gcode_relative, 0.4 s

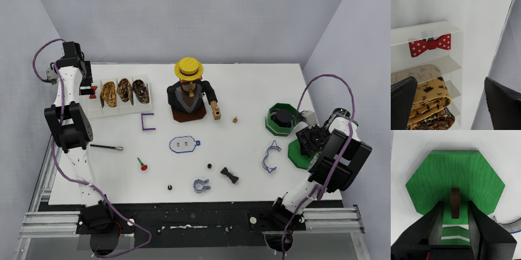R 271 -470 36, 29 17 -94, -50 87 0, 36. L 567 442 110, 44 34 -83, 85 14 51, 85. Camera -170 17 962, 50 -3 -87, -2 -100 3

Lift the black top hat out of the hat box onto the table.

T1 G91 G1 X-3.9 Y-3.0 Z29.8 A0.1 B0.2 C0.1 S35.7
T2 G91 G1 X0.0 Y0.0 Z0.0 A0.0 B0.0 C0.0 S86.4
